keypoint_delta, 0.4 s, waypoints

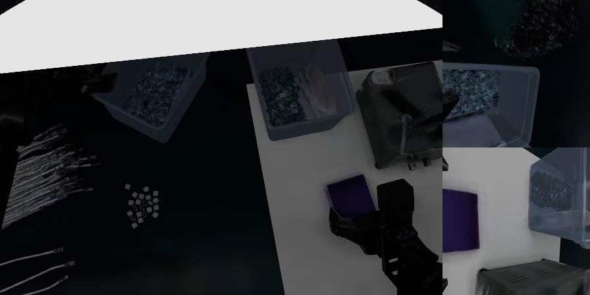R 263 883 176, -17 70 69, 97 0 25, 106. L -226 780 392, 44 75 49, 86 -19 -48, 50. Camera 920, 0 95 31, 100 0 0

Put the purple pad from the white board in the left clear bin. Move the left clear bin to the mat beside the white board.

R497522500502499501494501499 L520530534485503509515497491
